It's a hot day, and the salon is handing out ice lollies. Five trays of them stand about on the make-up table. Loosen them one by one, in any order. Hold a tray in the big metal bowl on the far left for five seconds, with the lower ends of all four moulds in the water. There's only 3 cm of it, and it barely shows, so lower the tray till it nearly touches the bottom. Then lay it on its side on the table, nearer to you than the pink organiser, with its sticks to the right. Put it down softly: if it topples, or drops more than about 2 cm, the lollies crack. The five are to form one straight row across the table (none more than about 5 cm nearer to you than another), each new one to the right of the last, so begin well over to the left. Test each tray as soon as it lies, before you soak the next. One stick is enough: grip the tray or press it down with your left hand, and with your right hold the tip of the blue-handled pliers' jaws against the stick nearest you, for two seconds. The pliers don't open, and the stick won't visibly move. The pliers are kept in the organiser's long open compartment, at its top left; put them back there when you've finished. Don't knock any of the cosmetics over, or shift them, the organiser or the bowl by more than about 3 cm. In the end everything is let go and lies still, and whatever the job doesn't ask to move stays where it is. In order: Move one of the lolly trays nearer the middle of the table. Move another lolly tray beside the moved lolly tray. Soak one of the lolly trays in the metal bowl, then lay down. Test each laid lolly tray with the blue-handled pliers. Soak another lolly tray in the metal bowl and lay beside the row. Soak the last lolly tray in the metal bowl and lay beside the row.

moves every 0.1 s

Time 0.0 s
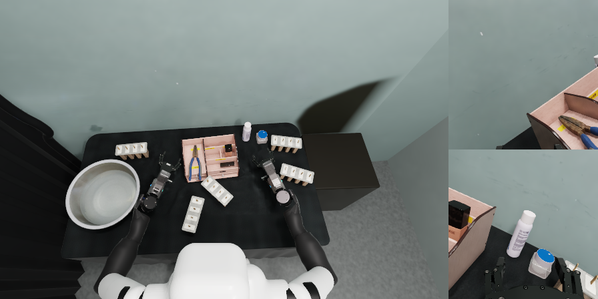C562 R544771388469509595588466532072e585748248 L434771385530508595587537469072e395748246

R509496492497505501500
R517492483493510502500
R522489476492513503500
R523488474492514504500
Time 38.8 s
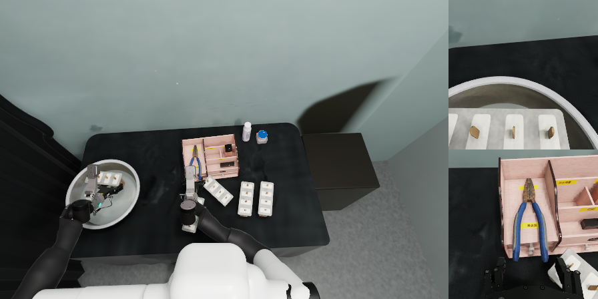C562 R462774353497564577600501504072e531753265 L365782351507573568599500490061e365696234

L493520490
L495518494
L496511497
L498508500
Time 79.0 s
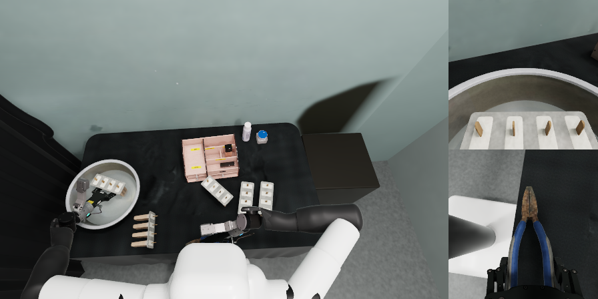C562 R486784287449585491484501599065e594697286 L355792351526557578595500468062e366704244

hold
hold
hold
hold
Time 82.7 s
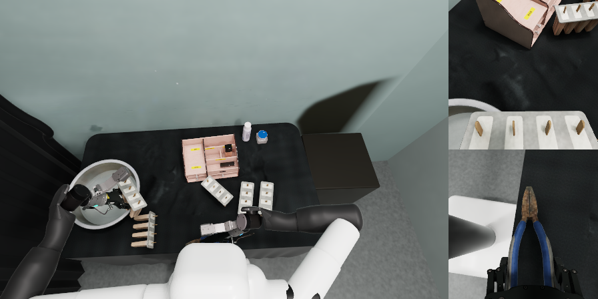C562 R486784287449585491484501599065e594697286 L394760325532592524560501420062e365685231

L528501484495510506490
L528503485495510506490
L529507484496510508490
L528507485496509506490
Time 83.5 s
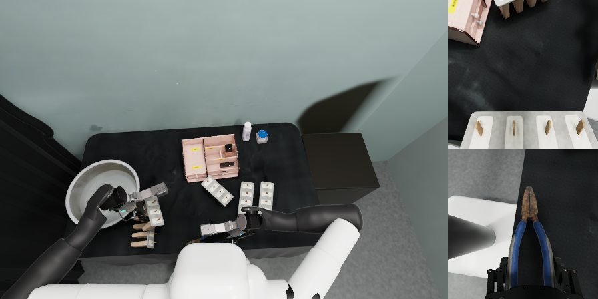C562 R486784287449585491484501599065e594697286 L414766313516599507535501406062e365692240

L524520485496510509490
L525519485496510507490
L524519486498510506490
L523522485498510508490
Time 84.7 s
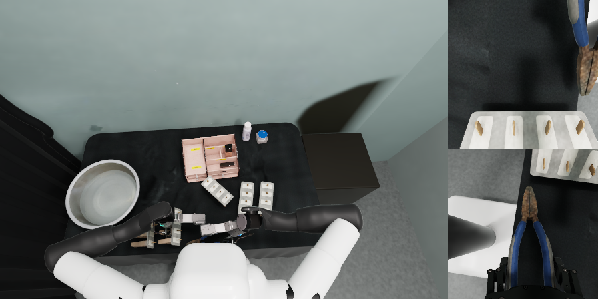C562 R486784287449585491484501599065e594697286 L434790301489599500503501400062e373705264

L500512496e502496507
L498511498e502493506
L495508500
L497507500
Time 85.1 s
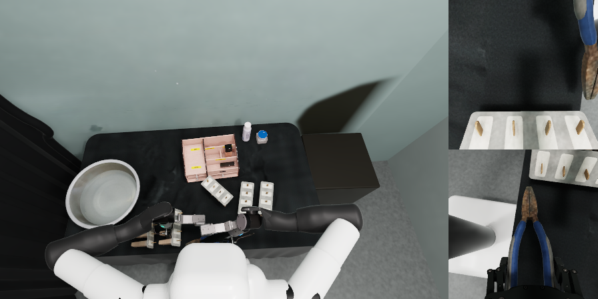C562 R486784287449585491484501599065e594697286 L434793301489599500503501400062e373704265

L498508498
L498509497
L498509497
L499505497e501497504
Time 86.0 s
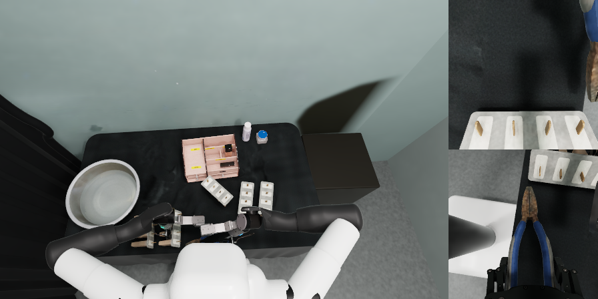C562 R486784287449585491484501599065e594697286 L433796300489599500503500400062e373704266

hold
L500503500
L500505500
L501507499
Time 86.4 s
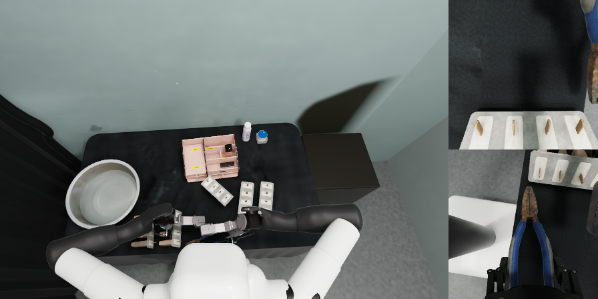C562 R486784287449585491484501599065e594697286 L433797300489599500503501400062e374705266

L501508499
L500507499
L500506499
L500505499
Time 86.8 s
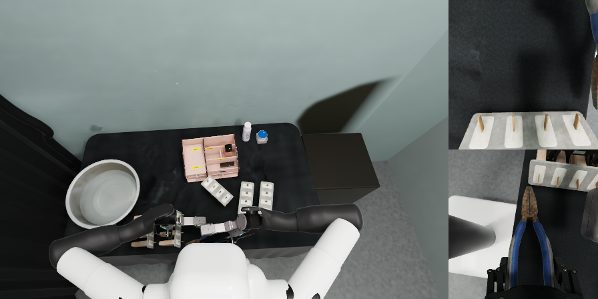C562 R486784287449585491484501599065e594697286 L434799300489599500503501400062e374706267

L500505499
L499505499
L499504499
L500504499e502499504
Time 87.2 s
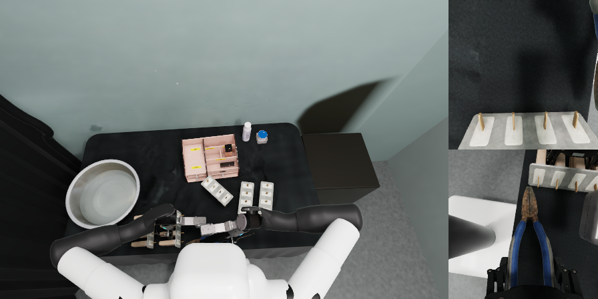C562 R486784287449585491484501599065e594697286 L434800300489599500503501400062e374707267

L500505499
L500500500
L500500500
hold
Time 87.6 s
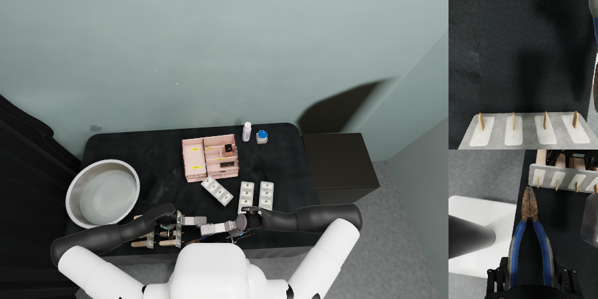C562 R486784287449585491484501599065e594697286 L435800300489599500503500400062e375706268

hold
hold
L500501500
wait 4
R495501503 L500501500
R491502506 L500502500
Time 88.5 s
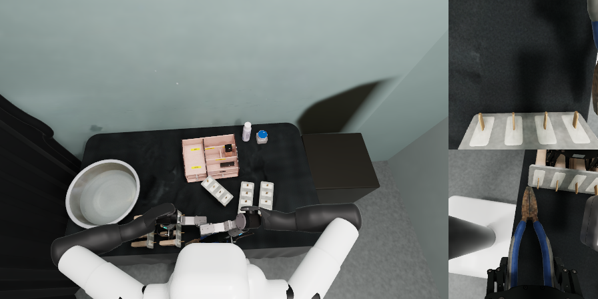C562 R485784287449585491484501599065e593697287 L435800301489599500503500400062e375706268

R489503508
R490503507
R491503505
R494502503
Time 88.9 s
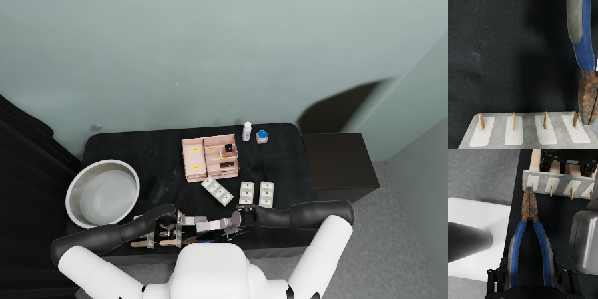C562 R481786290449585491484501599065e590698290 L435800301489599500503500400062e375706268

R496503502
R497505502
R497504502
R499505501
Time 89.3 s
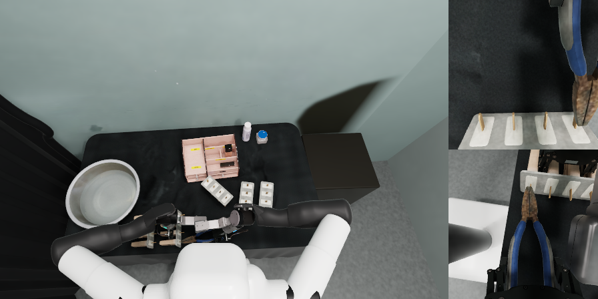C562 R480787291448585491484501599065e588699291 L435800301489599500503500400062e375706268

R500506500
R501505499
R501503499
R501502499
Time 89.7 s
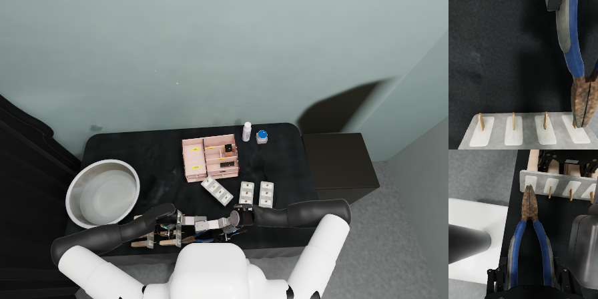C562 R480788291448585491484500599065e588700291 L435800301489599500503500400062e375706268

R502502499
R502502499
R502502500
R501501500
hold
R501501500500500499508
hold
hold
R499500500
hold
hold
hold
R500501500
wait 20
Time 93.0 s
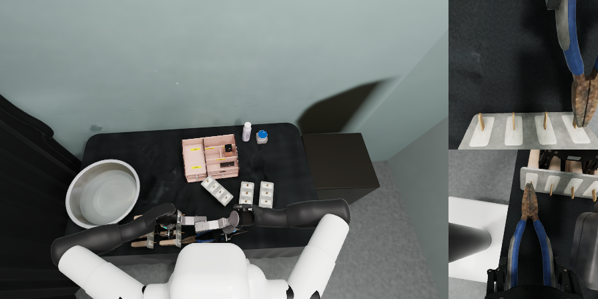C562 R480789291449586491484501599065e588700291 L435800301489599500503500400062e375706268

R500500500500500500490 L500500499500500499514
L500500499500500499511
L499500499500500500510
hold
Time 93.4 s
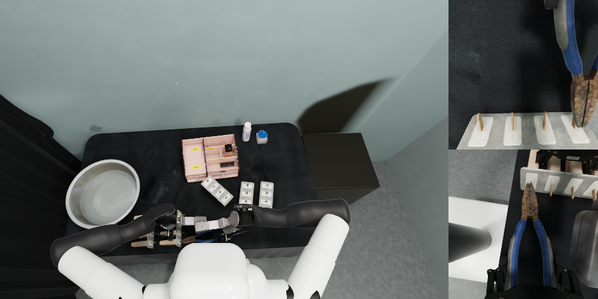C562 R480789291449586491484501599065e588700291 L435800300489599500503500400071e375706267

hold
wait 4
R504493499 L501488500
R509486498 L503477500
R521486499 L506468504501498496500
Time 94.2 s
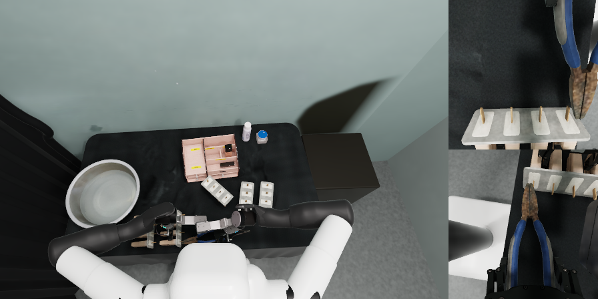C562 R483786290449586490483501599065e591698289 L436794300490600499504499400072e374704267

R531489500501500499490 L507465505502496493500
R526494500 L505474506502496495500
R525496499 L506482506502495493500
R531498499500500499490 L509483507502493489500
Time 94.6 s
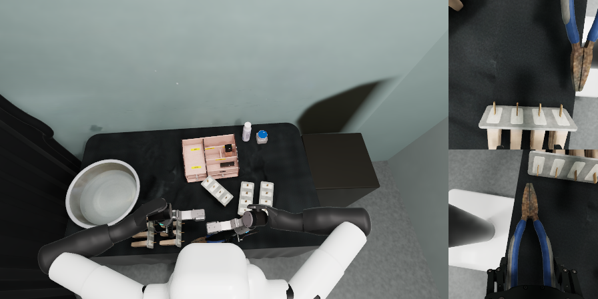C562 R492784289450586491483500598065e598694283 L438785301499600500509500400072e371700263

R529500500 L506486507502493490500e493494485
R528499500501501499490 L507490507502493490500e495495487
R533499498501501498490 L510492509502493489500
R529499499 L509494508502494491500
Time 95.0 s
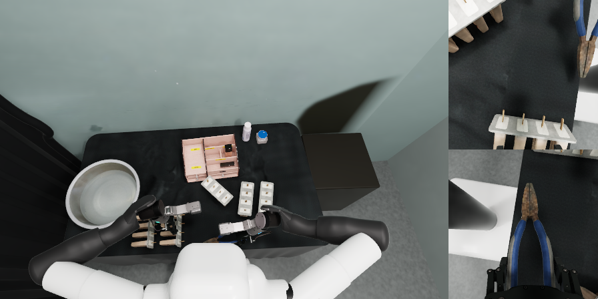C562 R507785288453588492483500599065e607691271 L443780305517599504520500402072e369699256

R528498499e518499470 L509496509502493491500
R533498499500500499490 L512496510503492489500
R528499499 L509498509503493491500
R513499500 L512499509503493490500
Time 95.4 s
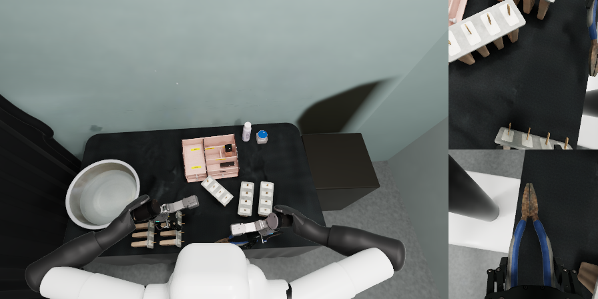C562 R518785287454588492484501599065e613690260 L448778308530595510530501405072e367700252

R503499500 L517499512504491487500
L517500514505490487500
L518501514506490487500
L519501514506490486500
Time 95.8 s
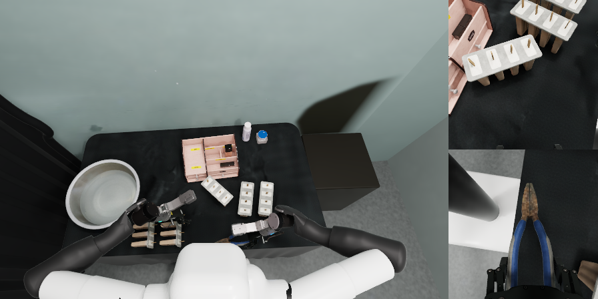C562 R518785287454588492484501599065e613690260 L455777314544587522542501409072e367701249

L518501513506490486500
L518502513507490487500
L518502513507490488500
L520502511507490487500
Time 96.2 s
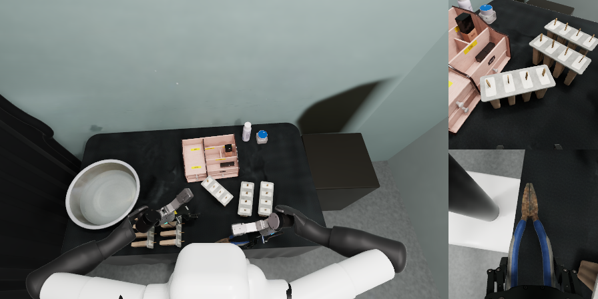C562 R518784287454588492484501599065e613690259 L464776322557571541557502418072e367704247

L521503511507490487500
L519504510507491489500
L517503508506493491500
L514503506505495493500
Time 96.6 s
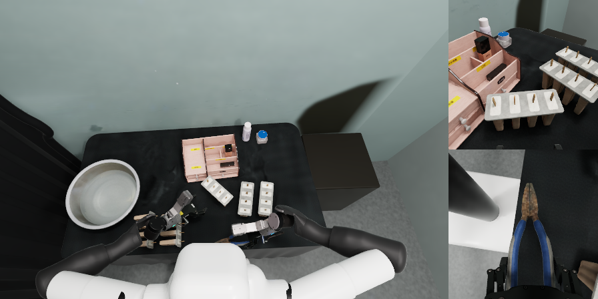C562 R518784287454588492484501599065e613690259 L471776327561557555566501425072e369710248

L508503502502497496500
L506503502502497496500
L507501504503497496500
L507502503502497497500
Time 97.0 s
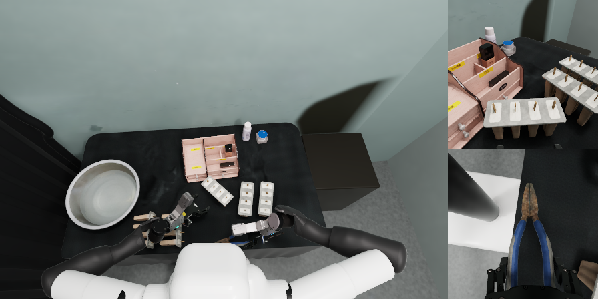C562 R518784287454588492484501599065e613690259 L474777328561552560570501428072e370714248

L507501504503497497500
L507501503503497496500
L507502503502497496500
L505502502502498497500
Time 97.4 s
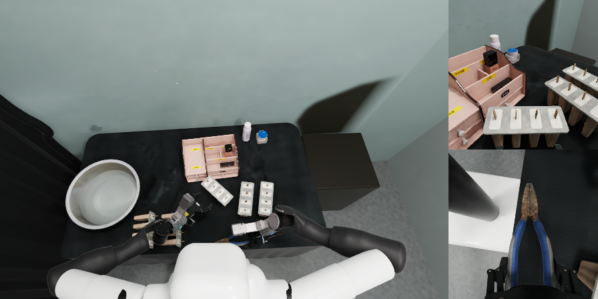C562 R518784287454588492484501599065e613690259 L476776330561546564573500431072e371717249

L503502500
L501502499
L500501500
hold
L503510504
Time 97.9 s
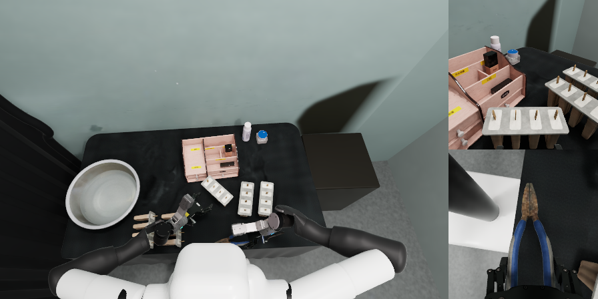C562 R518784287454588492484501599065e613690259 L477777330561545565573500432072e372719249

L507519508
L510524510
L511525512499501500500
L507515507
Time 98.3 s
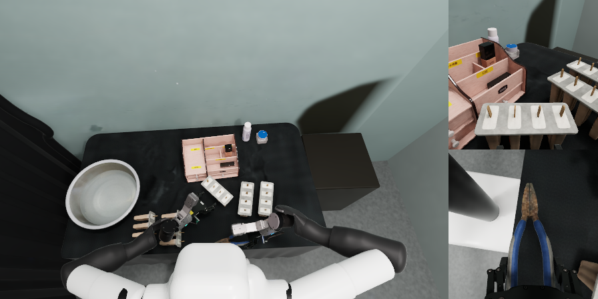C562 R518784287454588492484501599065e613690259 L480786334562545564573499431072e376726253

L507509510
L511508512
L510508511
L508506509
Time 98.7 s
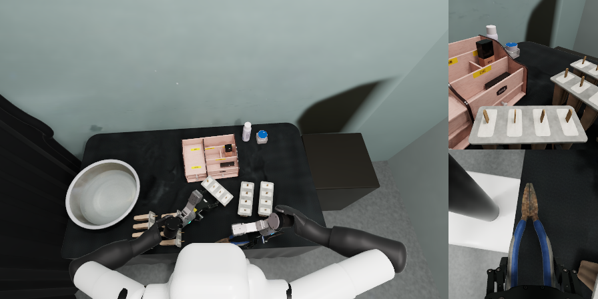C562 R518784287454588492484501599065e613690259 L484789338562545564573499431072e380730256

L507505508
L507504507
L505503504
L504502504
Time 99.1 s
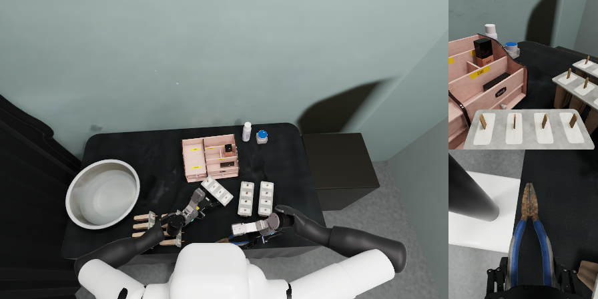C562 R518784287454588492484501599065e613690259 L486791340562545564573499431072e382732257

L504503505
L505503506
L505503505
L503502503
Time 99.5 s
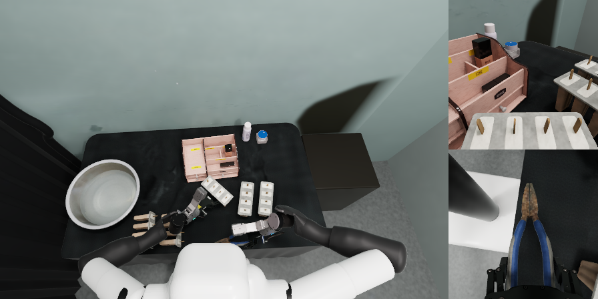C562 R518784287454588492484501599065e613690259 L488792342562545564573499431072e384733259

hold
hold
L501499501501500500460
L501499501501500500460
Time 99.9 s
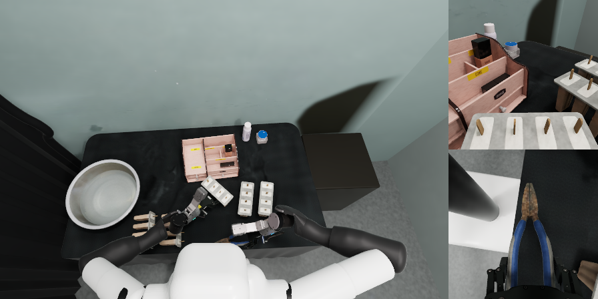C562 R518784287454588492484501599065e613690259 L488792342562545565572500431062e384734259

L500500500500500500460
L500500500500500500460
L500500500500500500460
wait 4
L499489500
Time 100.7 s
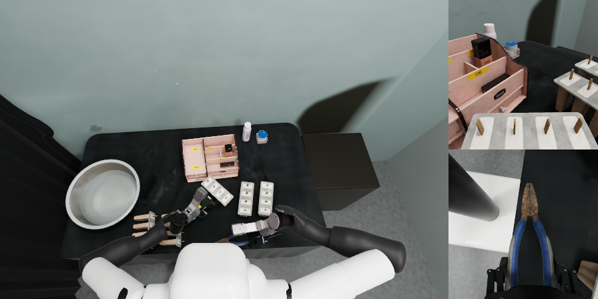C562 R518784287454588492484501599065e613690259 L488792342562545565572500431062e384734259

L499478500
L489460503501498500490
L479448505501496500490
L472445506501496500490
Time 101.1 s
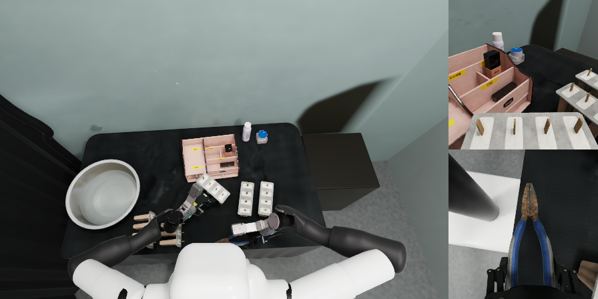C562 R518784287454588492484501599065e613690259 L482779342559548565575499434062e378726257

L470445505501496500490
L462452505502495501490
L456458506502495501490
L456474505501495501490
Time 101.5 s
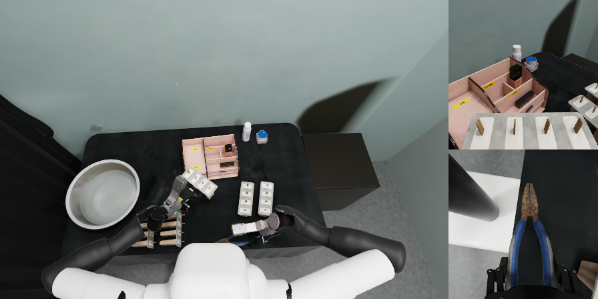C562 R518784287454588492484501599065e613690259 L467762343554548569579499439062e370712250

L461483505501496501490
L463490503500497501490
L475492503
L474496504501498500490
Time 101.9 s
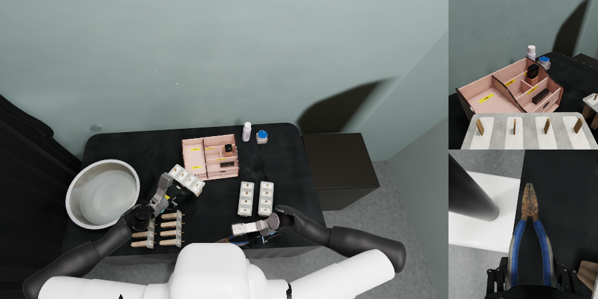C562 R518784287454588492484501599065e613690259 L455759344552549570581499441062e366702244

L469497503500497500490
L460498505500496501490
L475497503
L473498503501497501490
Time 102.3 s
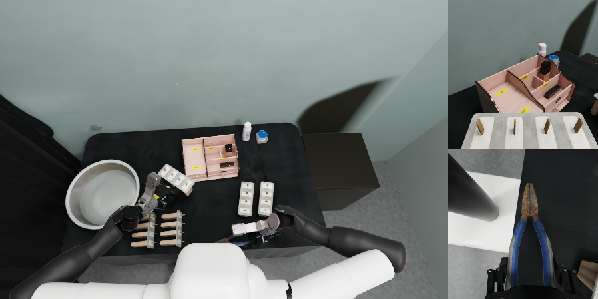C562 R518784287454588492484501599065e613690259 L443759345549549572583499444062e365696239

L469497503501497500490
L461499504500496501490
L474499502
L474498502500498501490
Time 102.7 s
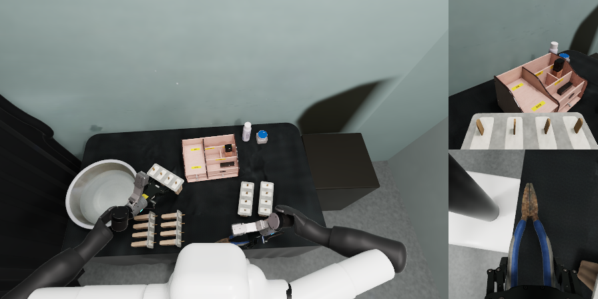C562 R518784287454588492484501599065e613690259 L431759346546550573585499447062e365690235

L469498502500498500490
L459499504500496501490
L473499503
L474498503500497501490
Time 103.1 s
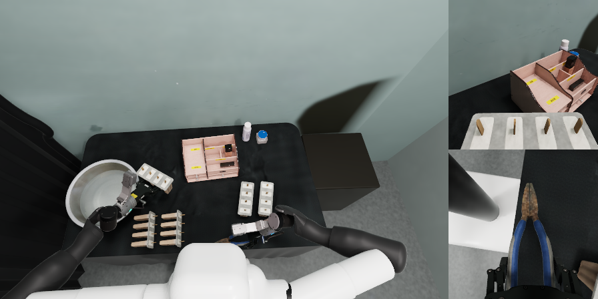C562 R518784287454588492484501599065e613690259 L419759347543551574587499450062e365686233

L469497503
L460498504500497501490
L473498503501497501490
L474497503501497500490
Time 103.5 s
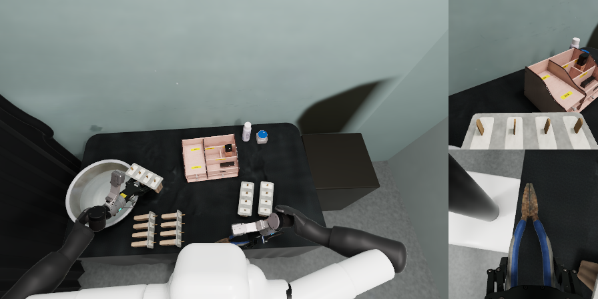C562 R518784287454588492484501599065e613690259 L407759348541551575588499453062e365684231

L469497503500497500490
L459497504500496501490
L474496503
L473497503501498501490
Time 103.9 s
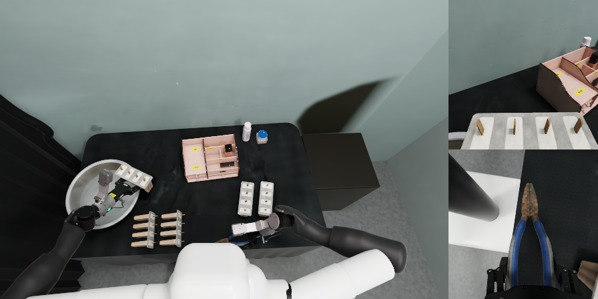C562 R518784287454588492484501599065e613690259 L396760348538552576590499456062e365682230

L469497503500497500490
L460497505500496501490
L474497504
L474500504501497501490
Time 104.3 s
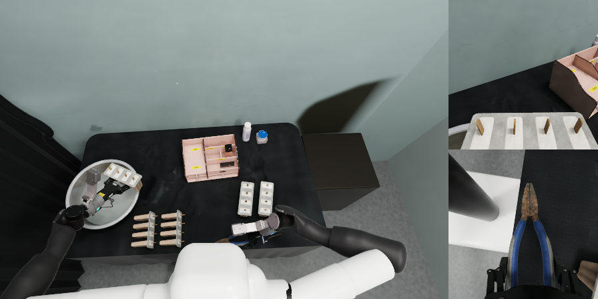C562 R518784287454588492484501599065e613690259 L384760349535553577591500459062e365682230

L471504503501497500490
L462506503500496500490
L477503503
L479508503500498500490
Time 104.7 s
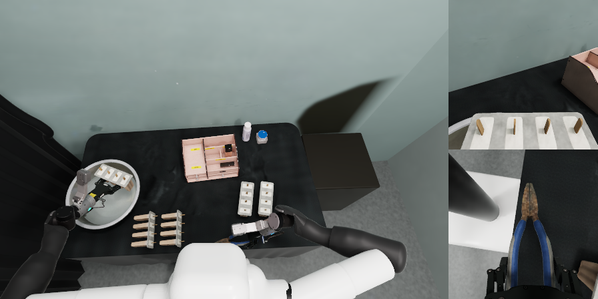C562 R518784287454588492484501599065e613690259 L372763350532554578593499462062e365685232

L476515503500498500490
L469520503500496501490
L482511502
L485515502
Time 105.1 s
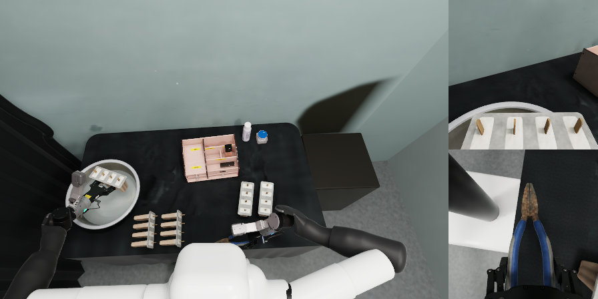C562 R518784287454588492484501599065e613690259 L363769351529554579594500466062e365690235

L482522503500498500490
L479527502499496500490
L486524502
L490521501
